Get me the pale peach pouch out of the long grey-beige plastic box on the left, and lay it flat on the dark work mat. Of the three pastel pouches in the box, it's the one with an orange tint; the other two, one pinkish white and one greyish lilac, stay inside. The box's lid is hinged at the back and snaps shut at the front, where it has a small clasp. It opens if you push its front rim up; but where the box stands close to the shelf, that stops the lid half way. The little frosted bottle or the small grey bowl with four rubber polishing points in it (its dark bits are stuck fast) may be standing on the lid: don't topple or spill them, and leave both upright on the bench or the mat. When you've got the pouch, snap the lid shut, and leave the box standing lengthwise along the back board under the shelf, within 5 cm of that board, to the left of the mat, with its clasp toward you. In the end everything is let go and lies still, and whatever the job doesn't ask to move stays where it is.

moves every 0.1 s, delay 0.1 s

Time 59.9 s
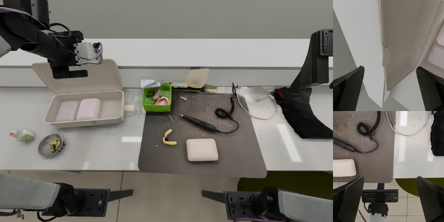C561 R587568304501587549600500499087 L410584346497580560505560420087

hold
hold
hold
hold
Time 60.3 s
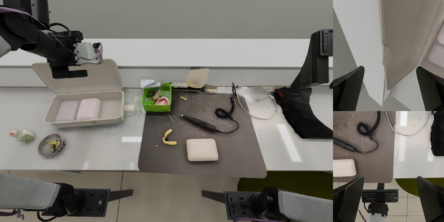C561 R587568304501587549600500499087 L410584347496580560505560420087

L499505508
L498511516
L497524521
L497534523
L499536508
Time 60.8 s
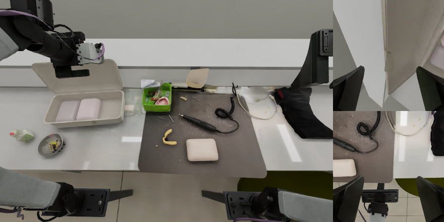C561 R587568304501587549600500499087 L409588351495579561505561421087

L501539492
L502527474502501500491
L503503464508501500491
L505484452515501500485
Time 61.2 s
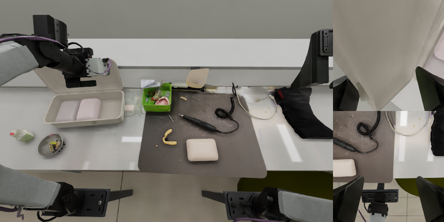C561 R587568304501587549600500499087 L409599347495579562504562422079

L506491439515500500490
L507506438515500500488
L507519441515500501493
L508529448513500500495
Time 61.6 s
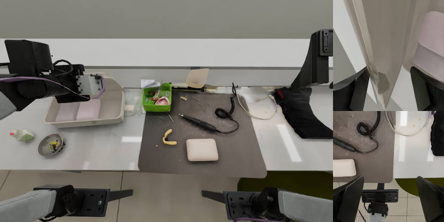C561 R587568304501587549600500499087 L409598326494568573503573432064

L508532454512500500500
L506526463510500499500
L504521468508500498500
L493514482507502498525
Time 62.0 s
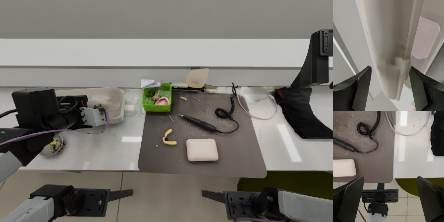C561 R587568304501587549600500499087 L411610309494564577502577436063

L485513491505504498525
L478513500503507498515
L481514505502511499500
L492512510502513499500
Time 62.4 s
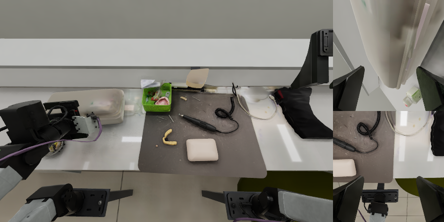C561 R587568304501587549600500499087 L402613307491561579504579439087

L501511513502513498500
L505509515502511498500
L503506516502508498500
L503502522503506499500
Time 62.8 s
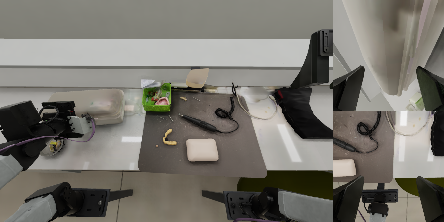C561 R587568304501587549600500499087 L398617310497562578501578438087

L504498528503505499500
L505491537505505499500
L505488541506504499500
L508489543506504499500
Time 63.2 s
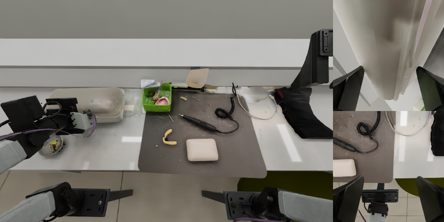C561 R587568304501587549600500499087 L396619317497564577500577436087

L509489543506504499500
L509489538506503498500
L509489532506502498500
L513489520506502498500
